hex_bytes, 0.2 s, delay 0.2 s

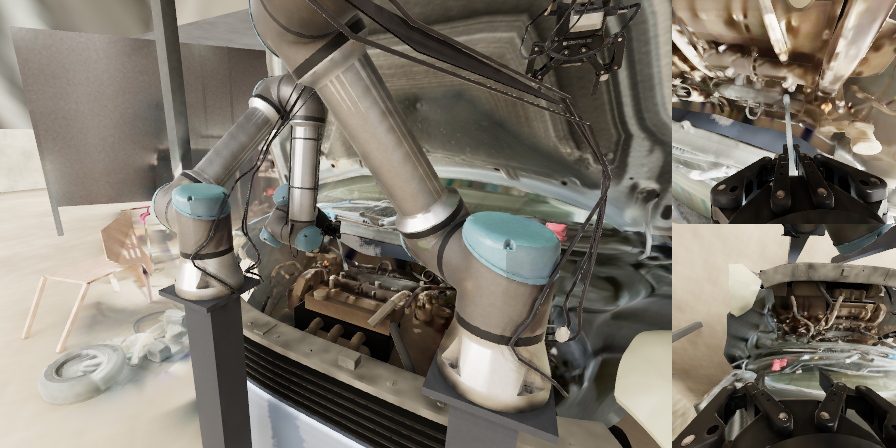R 465 -81 706, 24 88 41, -88 1 48, 88. L 4 367 1182, 54 62 57, -83 29 47, 11. Camera 346, 0 26 97, 100 0 0

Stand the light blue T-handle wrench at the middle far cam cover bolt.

80080080080080080000084780B83F800800800FFA
